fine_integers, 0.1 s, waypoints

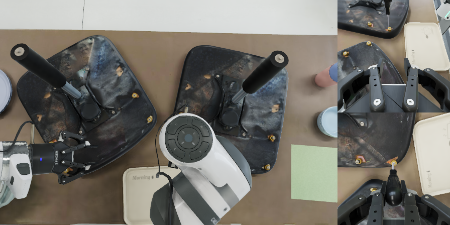R 460 -16 220, 0 1 -100, -98 18 0, 26. L 422 224 231, 5 -73 -68, -100 -7 0, 45. Camera 450 15 874, 15 -1 -99, 1 -100 1
45969,-1573,22002,-20104,24128,94,2612,42154,22391,23089,18042,-16886,7809,4510

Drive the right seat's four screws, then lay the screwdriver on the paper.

45841,-1664,23091,-21871,22655,34,0,42249,22426,23021,18024,-16787,7929,4524
